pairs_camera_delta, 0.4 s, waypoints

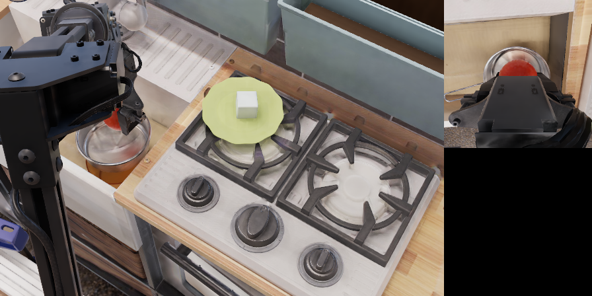R -132 -43 734, 0 54 84, 80 51 -33, 41. Camera 600, 0 -54 -84

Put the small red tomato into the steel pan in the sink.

position x=-4 y=+14 z=+19 rotation rx=-0.5 ry=-0.4 rz=+0.4 grip=-41
